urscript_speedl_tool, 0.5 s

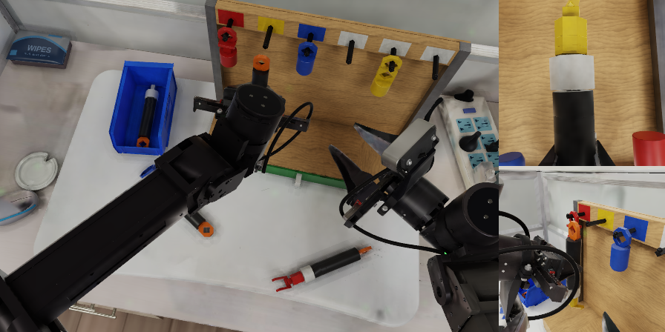R 135 525 272, -67 1 74, 74 3 67, 49. L 16 584 398, 19 45 87, -97 -2 22, 24. Camera 817, 0 91 41, 100 0 0

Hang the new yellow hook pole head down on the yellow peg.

speedl(in_tool([-0.001, -0.002, 0.000, 0.01, 0.00, 0.00]), a=5) # right
rq_move(113) # right
speedl(in_tool([-0.017, -0.001, 0.014, 0.00, 0.00, 0.00]), a=5) # left
rq_move(255) # left
